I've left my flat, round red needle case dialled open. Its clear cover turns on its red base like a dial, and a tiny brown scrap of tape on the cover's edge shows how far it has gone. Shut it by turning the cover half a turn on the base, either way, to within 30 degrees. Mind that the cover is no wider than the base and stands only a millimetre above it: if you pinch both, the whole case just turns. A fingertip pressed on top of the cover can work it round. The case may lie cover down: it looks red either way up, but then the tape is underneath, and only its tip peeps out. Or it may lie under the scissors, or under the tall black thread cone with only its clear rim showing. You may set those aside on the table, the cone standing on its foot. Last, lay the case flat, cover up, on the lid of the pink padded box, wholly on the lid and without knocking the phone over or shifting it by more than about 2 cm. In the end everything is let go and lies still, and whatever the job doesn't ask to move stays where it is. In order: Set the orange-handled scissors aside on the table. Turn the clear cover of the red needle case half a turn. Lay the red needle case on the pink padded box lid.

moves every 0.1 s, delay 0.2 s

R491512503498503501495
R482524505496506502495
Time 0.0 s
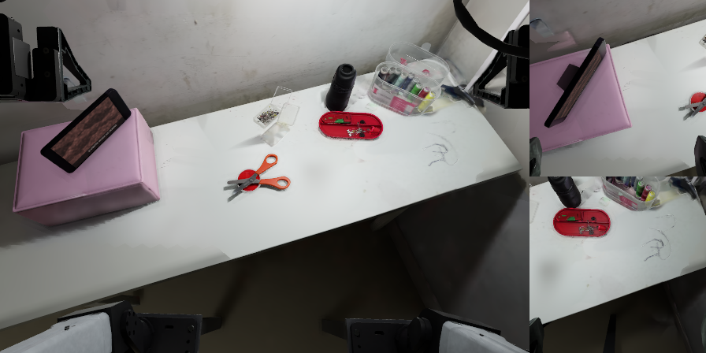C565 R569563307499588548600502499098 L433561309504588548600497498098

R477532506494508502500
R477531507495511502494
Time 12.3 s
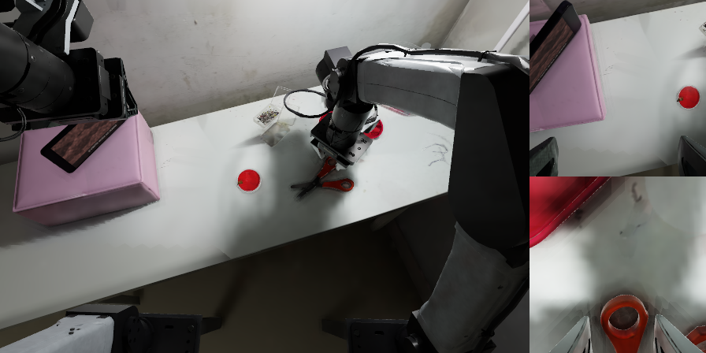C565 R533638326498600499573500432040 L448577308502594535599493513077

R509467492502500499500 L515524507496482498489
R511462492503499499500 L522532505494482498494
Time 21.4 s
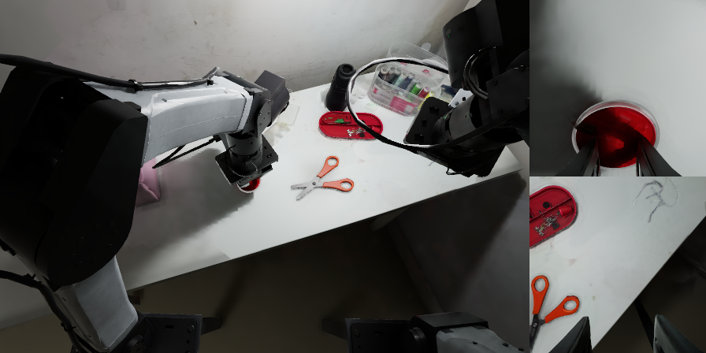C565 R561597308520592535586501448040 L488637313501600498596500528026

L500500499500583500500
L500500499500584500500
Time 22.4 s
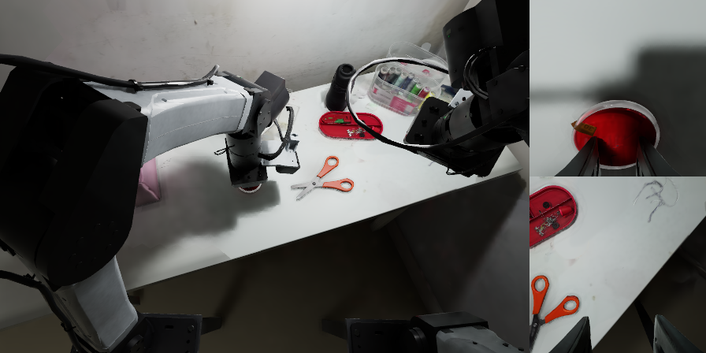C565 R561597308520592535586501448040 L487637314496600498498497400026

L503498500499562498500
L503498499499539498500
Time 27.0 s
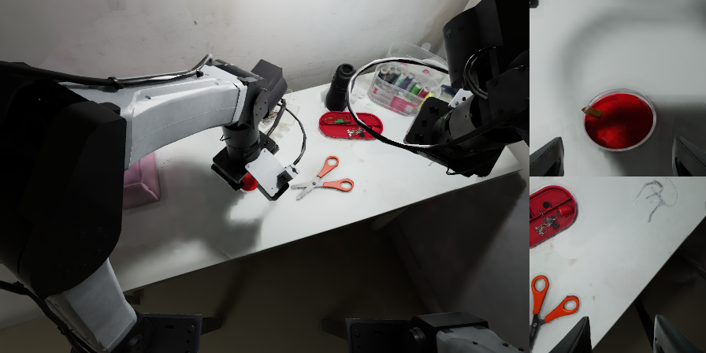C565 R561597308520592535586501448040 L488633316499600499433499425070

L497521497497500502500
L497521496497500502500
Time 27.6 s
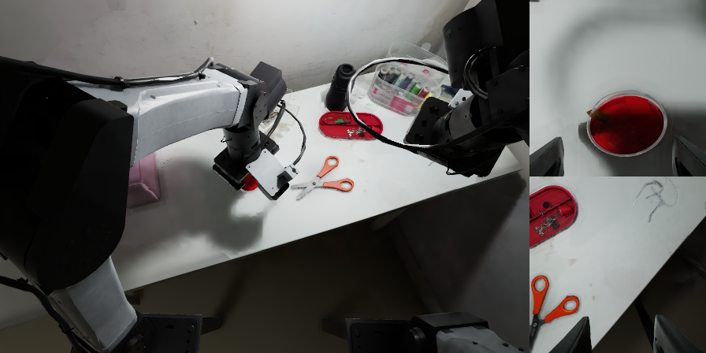C565 R561597308520592535586501448040 L488635317500600500433500425070

L497515495497500502500
L496515494497500502500
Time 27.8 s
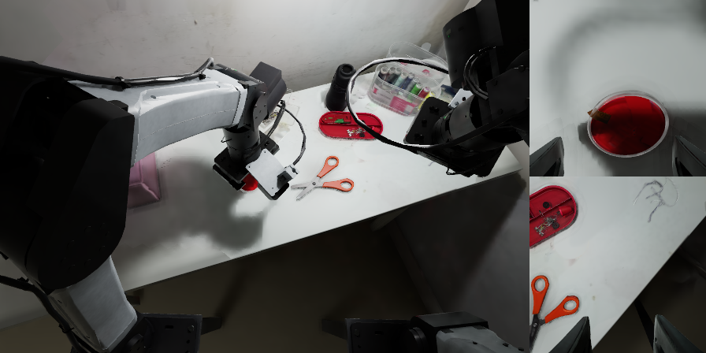C565 R561597308520592535586501448040 L488635317500600500433500425070

L497513495497500502500
L498507497
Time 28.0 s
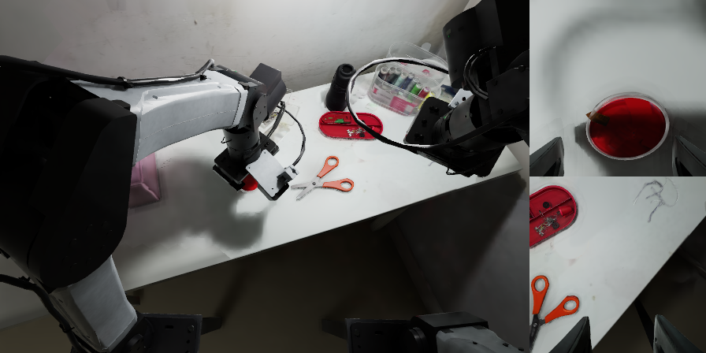C565 R561597308520592535586501448040 L488637316499600499433499425070

hold
hold
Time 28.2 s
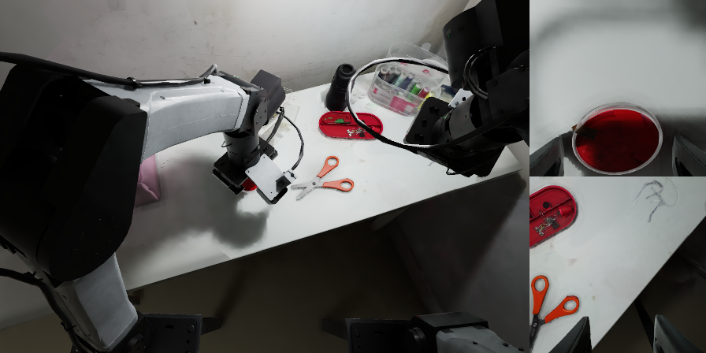C565 R561597308520592535586501448040 L487639315498600497433497425070

L500500501500500500495
L500500501500500500495
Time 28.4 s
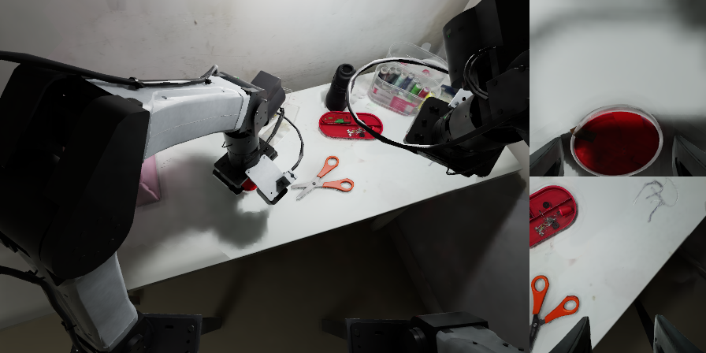C565 R561597308520592535586501448040 L487639315498600497433497425070

L500500500500500500492
L500500500500500500492
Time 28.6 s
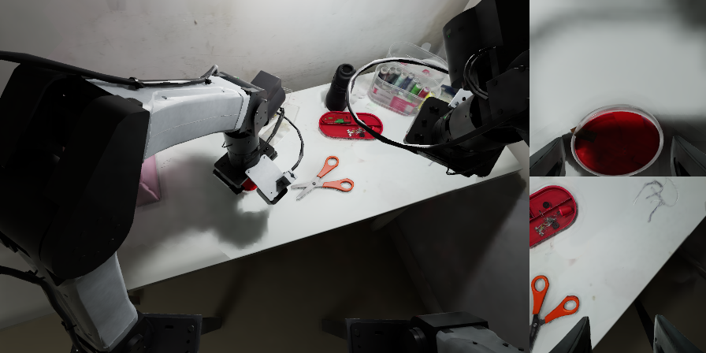C565 R561597308520592535586501448040 L487639315498600497433497425064

L500500500500500500492
L500500500500500500492
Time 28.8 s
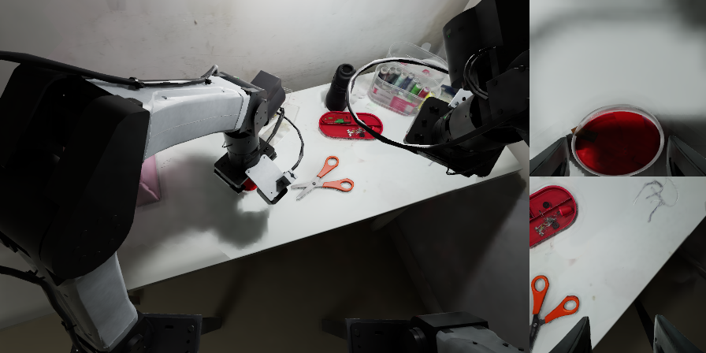C565 R561597308520592535586501448040 L487639315498600498433497425058

L500500500500500500492
L500500500500500500492
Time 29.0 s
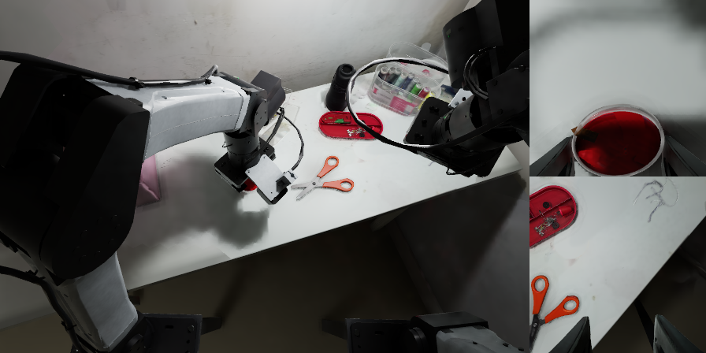C565 R561597308520592535586501448040 L487639315498600498433497425054

L500500500500500500492
L500500500500500500495
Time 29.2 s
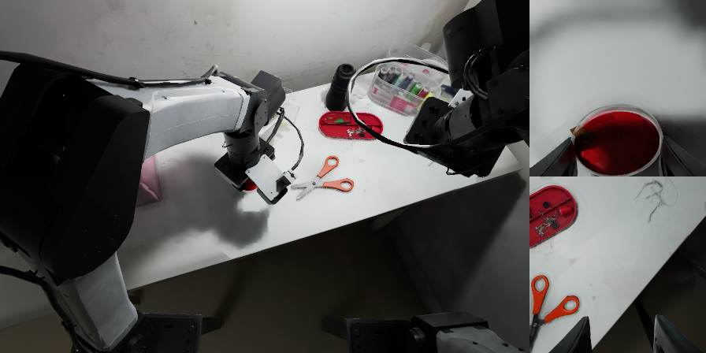C565 R561597308520592535586501448040 L487639315498600498433497425053

L500500500500500500506
hold
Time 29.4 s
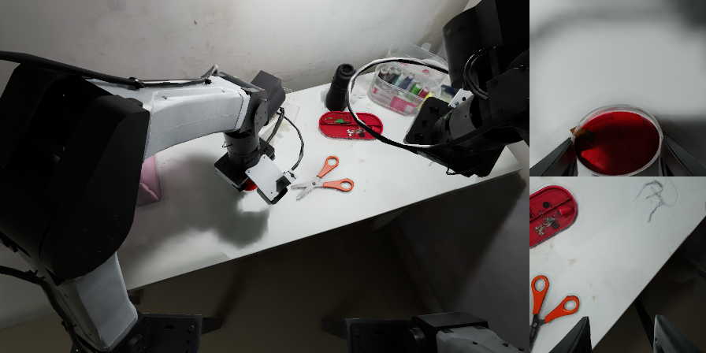C565 R561597308520592535586501448040 L487639315498600498433497425053

hold
hold
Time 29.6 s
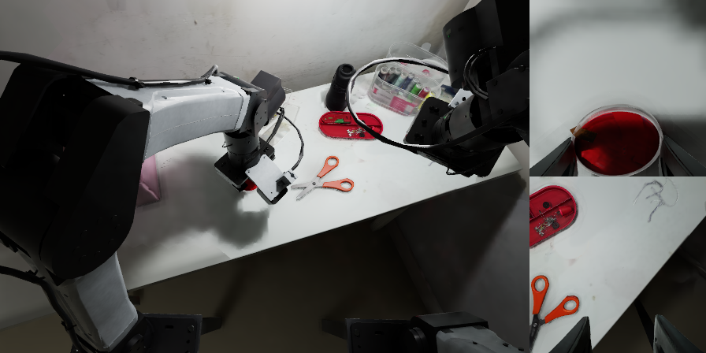C565 R561597308520592535586501448040 L487638315498600497433496425053

hold
L499483500
L498467500
L493452499500498501500
L489441499502496500500
L480435496503489502500
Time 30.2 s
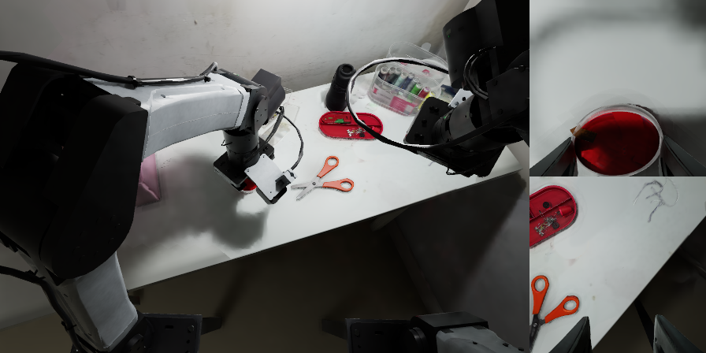C565 R561597308520592535586501448040 L486633315498600496434496425054

L472435492503483504500
L461438489503479507500
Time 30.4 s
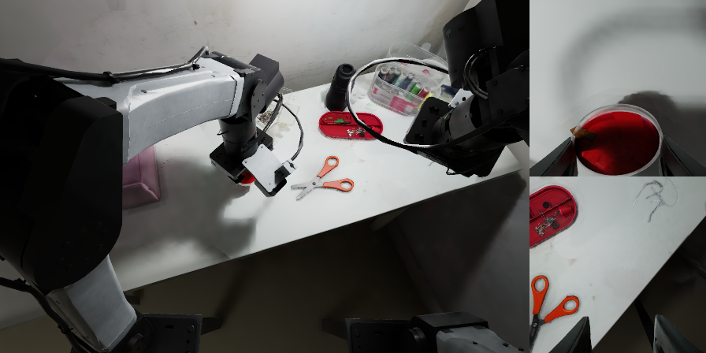C565 R561597308520592535586501448040 L484624316498600498437497422054

L452440487502476508500
L448451486502479507500
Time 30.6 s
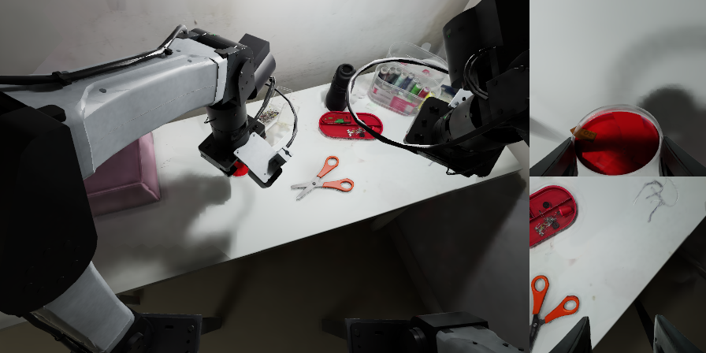C565 R561597308520592535586501448040 L479616315496600499446497416054

L449461486502483506500
L452470485502487505500
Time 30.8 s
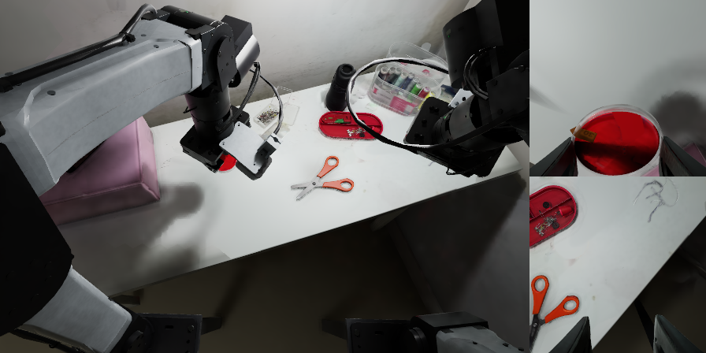C565 R561597308520592535586501448040 L473611315494600499454497411054

L467480487501492504500
L467487486500493504500
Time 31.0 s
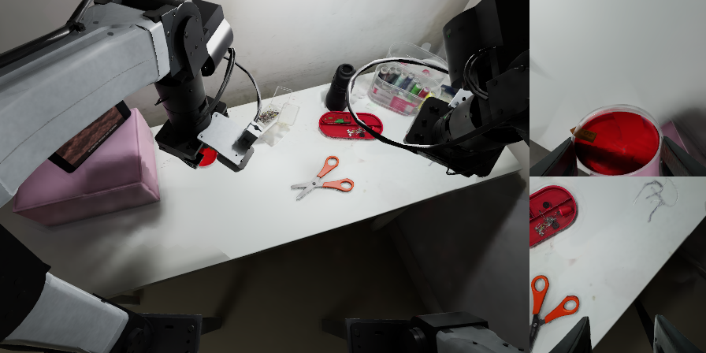C565 R561597308520592535586501448040 L465606314492600500461497408054

L464490486500494504500
L455490486501493504500
